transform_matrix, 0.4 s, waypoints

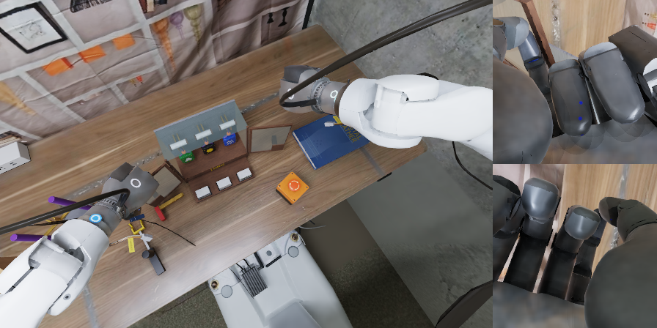R 593 -277 305, 41 -65 -64, -84 -54 0, 0, tips -37 -155 231, -40 -161 231, -11 -127 172, 11 -127 167, 23 -134 139. L 577 191 211, 37 44 -82, 76 -65 0, 0, tips -58 163 212, -65 169 217, -32 148 128, -13 151 125, 2 166 111. Camera 351 12 776, 29 -16 -94, -47 -88 0
right matrix: 0.348 -0.841 0.415 0.593 -0.538 -0.542 -0.646 -0.277 0.767 0.001 -0.641 0.305; gripper: 0.000; thumb: -0.037 -0.155 0.231; index: -0.040 -0.161 0.231; middle: -0.011 -0.127 0.172; ring: 0.011 -0.127 0.167; little: 0.023 -0.134 0.139
left matrix: 0.535 0.761 0.368 0.577 0.624 -0.649 0.435 0.191 0.570 -0.003 -0.822 0.211; gripper: 0.000; thumb: -0.058 0.163 0.212; index: -0.065 0.169 0.217; middle: -0.032 0.148 0.128; ring: -0.013 0.151 0.125; little: 0.002 0.166 0.111

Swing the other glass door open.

right matrix: 0.347 -0.841 0.414 0.593 -0.540 -0.541 -0.645 -0.277 0.767 0.001 -0.642 0.305
left matrix: 0.527 0.764 0.371 0.581 0.627 -0.645 0.437 0.193 0.573 0.003 -0.819 0.216
